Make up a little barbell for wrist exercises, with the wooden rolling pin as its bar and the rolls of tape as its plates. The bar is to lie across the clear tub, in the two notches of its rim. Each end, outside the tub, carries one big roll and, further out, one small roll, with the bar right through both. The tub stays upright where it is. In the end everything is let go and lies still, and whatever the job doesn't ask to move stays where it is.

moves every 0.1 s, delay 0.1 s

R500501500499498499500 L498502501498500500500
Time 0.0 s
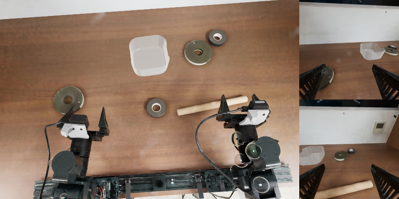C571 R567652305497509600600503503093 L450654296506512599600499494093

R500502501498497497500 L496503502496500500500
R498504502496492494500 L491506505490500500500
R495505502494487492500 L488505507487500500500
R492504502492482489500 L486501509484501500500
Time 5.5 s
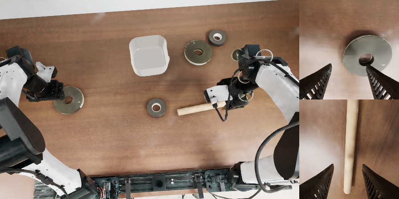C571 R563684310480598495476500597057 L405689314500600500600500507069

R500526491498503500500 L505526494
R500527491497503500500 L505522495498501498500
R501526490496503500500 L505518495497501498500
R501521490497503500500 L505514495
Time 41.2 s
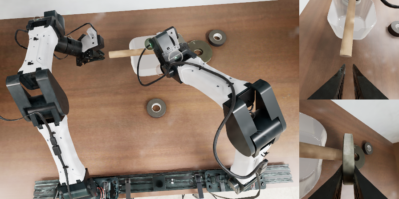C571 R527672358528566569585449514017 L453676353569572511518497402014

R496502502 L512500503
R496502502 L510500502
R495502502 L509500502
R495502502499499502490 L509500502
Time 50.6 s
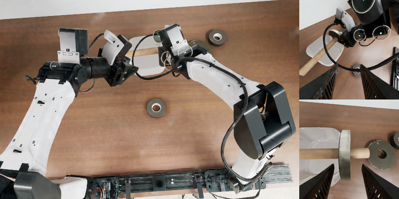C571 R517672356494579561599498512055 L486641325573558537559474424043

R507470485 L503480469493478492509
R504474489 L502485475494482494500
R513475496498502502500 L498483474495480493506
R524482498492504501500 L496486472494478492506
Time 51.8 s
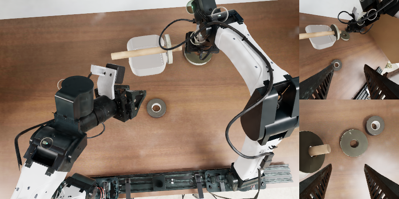C571 R543666358504594533600498496065 L490630301563552558577450460060

R519514517492500503500 L491503498500493499500
R521517518491500503500 L493503498500495500500
R521518515492500503500 L493502498501496500500
R512513512495499503500 L494500498502497500500
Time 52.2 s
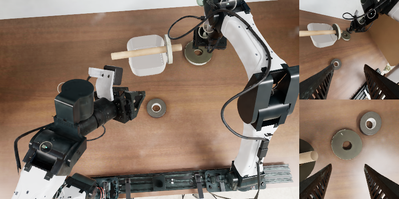C571 R552671362504597522600498492065 L489630300561552559578448465060

R509510510496499503505 L495500498502497500500
R507508510497499502505 L497500500
R508510510497499502500 L498500501
R509511508497500502500
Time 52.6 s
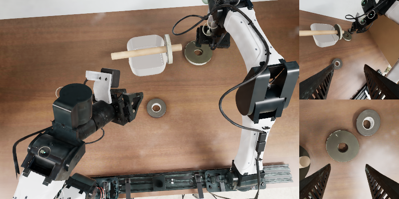C571 R554673364503598519600498491069 L487631299560552561579449466060

R509510508497500502500
R508509508497499502500
R508509508497499502500
R507510507497499502500
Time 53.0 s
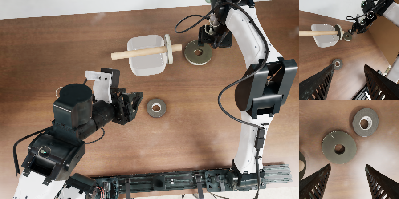C571 R556675365504599516599498490069 L487630300560552562579449466060

R505509506498499502500
R503507505
R502505504
R502505504
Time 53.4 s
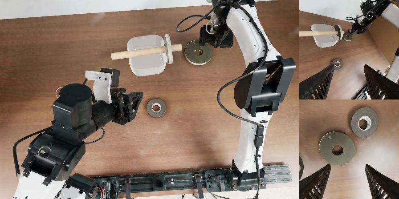C571 R558676366504599514599498490069 L487630300560551562579449466060

R502505504
R502505503
R501503502
hold
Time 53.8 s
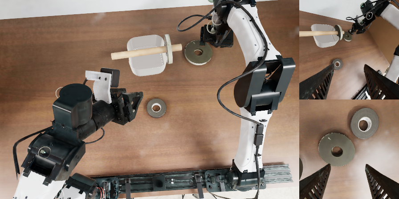C571 R558677367502599514600499491069 L487630300560551562579449466060

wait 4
R500503500
R500506500
R499513500
R499520499
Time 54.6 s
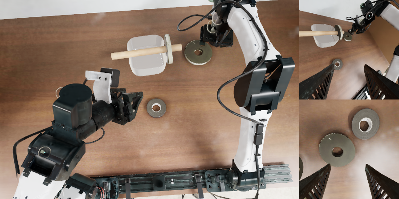C571 R558677367502599515600500491069 L487630300560551562579449466060

R500529495
R500532493497500500500
R500523493497500500500
R500522493497500500500
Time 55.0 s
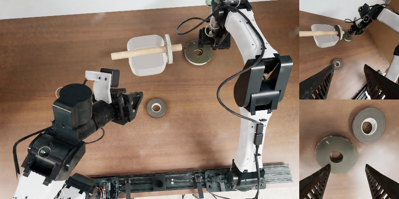C571 R558684368501599515600500491069 L487630300560551562579449466060

R500521495
R500522494
R500521493497500499500
R500520494497501499500
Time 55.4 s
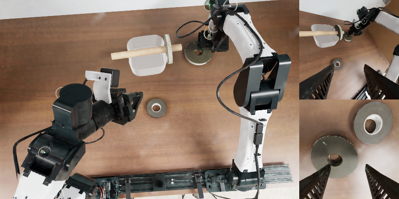C571 R558688368501599516600500491069 L487630300560551562579449466060

R500519494
R501518495
R500518495
R500518496
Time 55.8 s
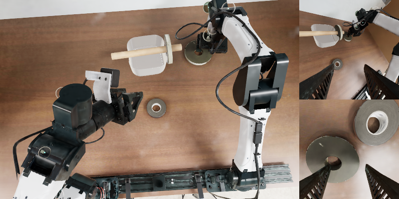C571 R558691369501599515600500491069 L487630300560551562579449466060

R501516495
R501513494
R501510494
R501509494
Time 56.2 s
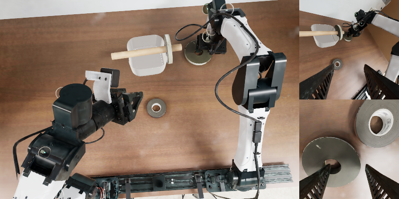C571 R558693369501599515600500491069 L487630300560551562579449466060

R501509494
R500507495
R500504498
R500502499
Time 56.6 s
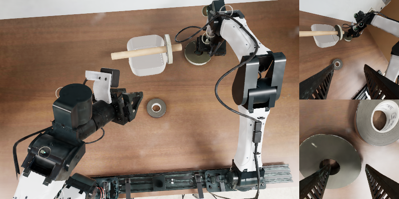C571 R558695368501599514600500491069 L487630300560551562579449466060

R500502499
R499502499500500500460
R499501499499500500460
R500501497499499500460
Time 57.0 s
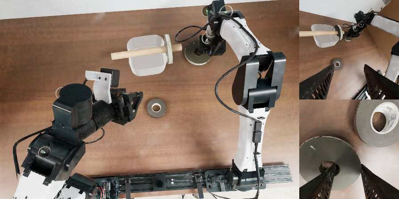C571 R557695369501599516599501490045 L487630300560551562579449466060

R500501496498499499460
R500501496498499499460
R500501497499499500460
R501501497
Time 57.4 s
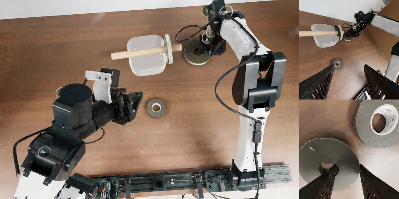C571 R557695369501599515599501490045 L487630300560551562579449466060

R501501496
R500501497
R500501497
R500501497
R500501497
R500501497
R500501497
R500497497
R500493497
R501483496500498500490
R503474495501497501490
R506461492504494503490
R510450493509491506490
R513439494516487509490
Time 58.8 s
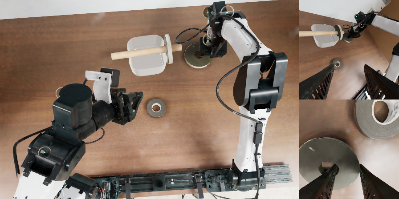C571 R559694362500600509600500494045 L487630300560551562579449466060

R512429498522485512490
R505421502527483515490
R497429510525487513490
R491431508525485513490
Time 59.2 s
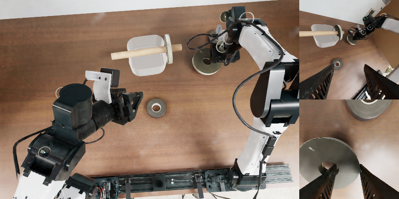C571 R565685355490598517599509507045 L487630300560551562579449466060

R486435503525483514490
R484432496526481516490
R480426496528481517490
R474423497530480517490
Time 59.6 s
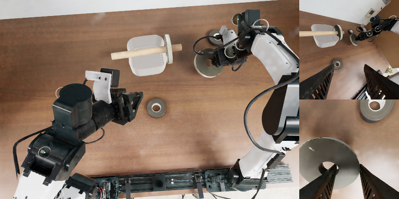C571 R564679350479595524596516521045 L487630300560551562579449466060

R466425494530479517490
R462428491530478517490
R459431490528479517490
R456433490528480516490
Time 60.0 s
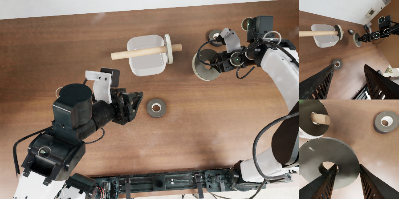C571 R557668343463586535589522541045 L487630300560551562579449466060

R462440495524484514490
R458442492523483514490
R454442491523483514490
R456444490522484514490
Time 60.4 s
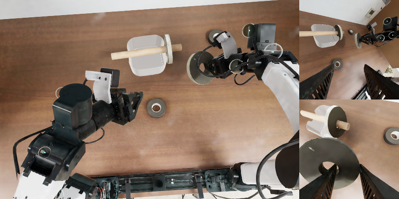C571 R548662338450576541579521557045 L487630300560551562579449466060

R453442489522484514490
R452443488522484515490
R452445487521484514490
R451446484521484514490
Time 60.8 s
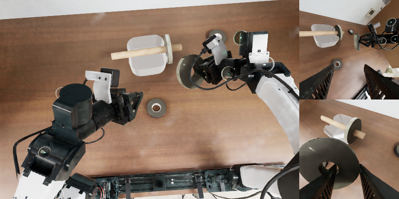C571 R538658334441569543571518568045 L487630300560551562579449466060

R450446484520484514490
R449447483519485515490
R450448483518485515490
R454450483516487515490
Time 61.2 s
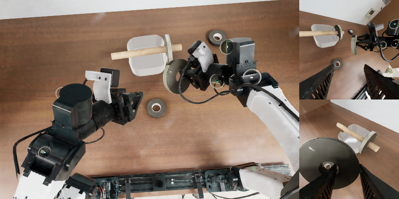C571 R525654329431559542559511580045 L487630300560551562579449466060

R459452485515489514490
R465452487513490513490
R475454491511493512490
R479454494511494511490
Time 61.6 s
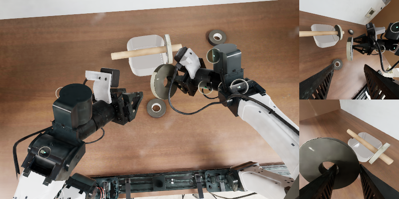C571 R514652324425553539550508586045 L487630300560551562579449466060

R480454494511494511490
R479453494512494511490
R480454495511494511490
R482454496511495511490
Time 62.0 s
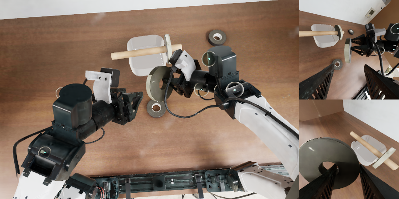C571 R510652323422550538547506588045 L487630300560551562579449466060

R482454496511495511490
R482455496510495511490
R484456496510496510490
R487456498509497510490
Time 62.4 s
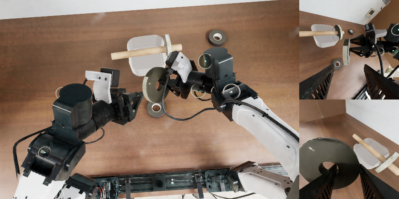C571 R507651322420548537544504590045 L487630300560551562579449466060

R490457499509497510490
R491457500509498510490
R491457500509498509490
R491457499508498509490
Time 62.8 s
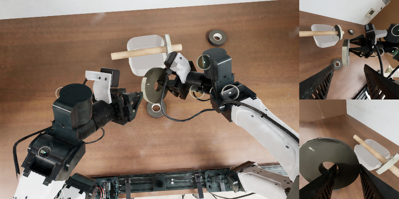C571 R506650322420547537544504590045 L487630300560551562579449466060

R492461499507497508490
R493468501506497507490
R495478502504498505490
R497486502503499503490
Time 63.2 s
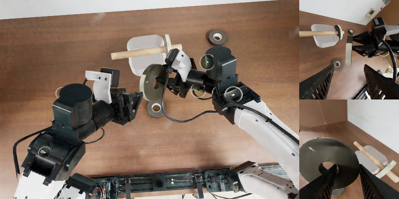C571 R505642321416540538542502591045 L487630300560551562579449466060

R499492501
R499496501
R500498501
hold
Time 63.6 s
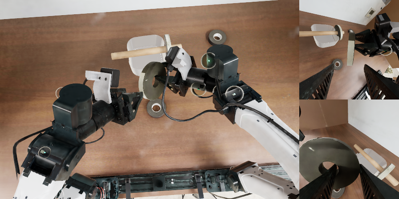C571 R504641321416538538542502591045 L487630300560551562579449466060

hold
L503501502
L506503505500500501500
L511508510500500502493
L514513514499500503493
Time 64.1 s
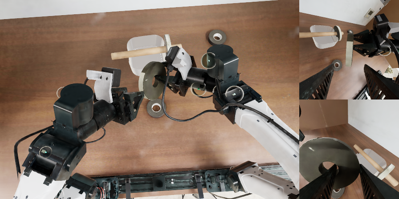C571 R504640321416538538542502591045 L489630300560550562579450464058

L510513511
L508513509498499502494
L508511509499498501494
L508512509
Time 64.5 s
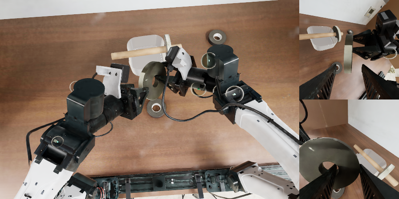C571 R504640321416538538542502591045 L493632304560550562579452463048

L507513508497498501500
L505511506497498501500
L505509506
L505508506
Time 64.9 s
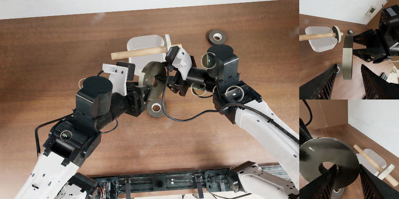C571 R504640321416538538542502591045 L495634306559552562580453463048

L505509506
L505509506
L503508504497499499500
L502508502497499499500
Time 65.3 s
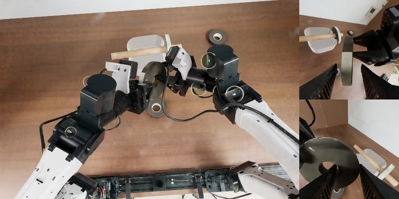C571 R504640321416538538542502591045 L496636308559551563580454463048

L501506501
L501506500497499499500
L501505500497499499500
L501505500
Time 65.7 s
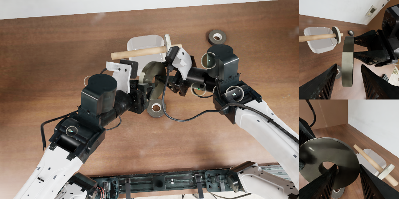C571 R504640321416538538542502591045 L496636308559551563580453463048

L501505500
L501504500
L501502500499500500460
L501500500500500500460
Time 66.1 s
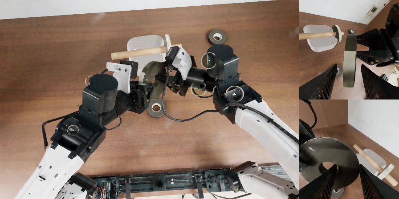C571 R504640321416538538542501591045 L496637308558553562581452465036

L501499500500500500476
L500500500500500501484
L500500500500500501484
L500499501500500501484
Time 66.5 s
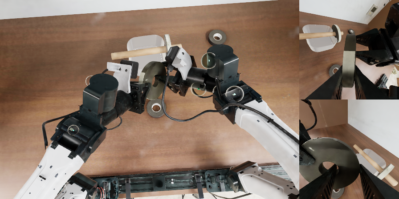C571 R505640321416538538542501591045 L497637308559552562580452465017

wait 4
R500500500500500500514
R500500500500500500511
R500500500500500500509
L501493499
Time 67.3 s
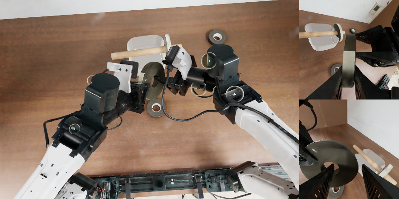C571 R504638322416536540542499591056 L495641309555557561583454468017

R500506498497500499500 L503487500504502496490
R501518498494500497500 L503482500506501496490
R504519498494501497500 L503483500506501496490
R506515498495501497500 L501486499504501497490
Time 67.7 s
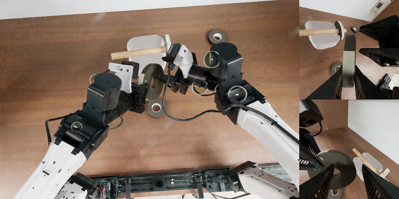C571 R504636321415535539541498591056 L496640309556556561582454468017

R512510496495501498500 L499491500503501498490
R518505494496501498500 L496497501
R526501498498503498500 L490501506501499502490
R531500503500506498500 L483503510500497505490
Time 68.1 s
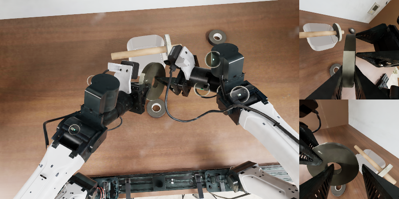C571 R507637320416538538542502591056 L497638308558554561581452465017

R534509513499510497500 L475503515500495509490
R535518520497513497500 L471501518500493513490
R529522518496511496500 L477495519502494512490
R529529521494513496504 L476490522502493513490
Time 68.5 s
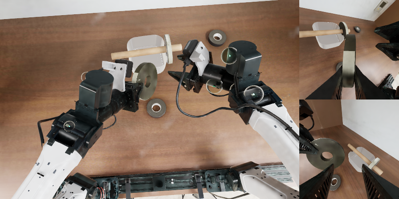C571 R517635325420537547551501586056 L490640311550560562586459470017

R531535526493516495500 L473490522501492515490
R534539529492518495500 L470490523501491517490
R535541530490519495507 L468489523502490518490
R537541530490520495507 L467487523502489518490
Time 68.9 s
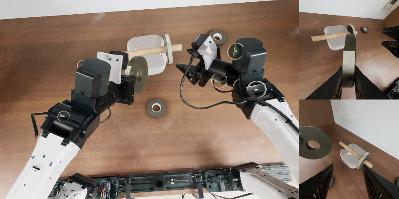C571 R524640333428540556562502579062 L484637314539567563592470476017

R536539530491520495500 L467487522501489518490
R537537530491521495507 L466488522501489519490
R538537531491521495507 L464490523501488519490
R538534531492521495500 L464491522501488519490
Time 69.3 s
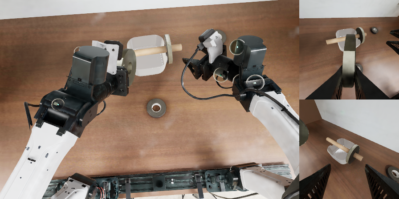C571 R532647341438546563573505568070 L478633318526572565597482481017

R539530532493521496508 L463495522500488520490
R540525534494521496508 L462497522500488520490
R539523534495521496500 L462499522500488520490
R539525533495521495507 L460504522499488521490
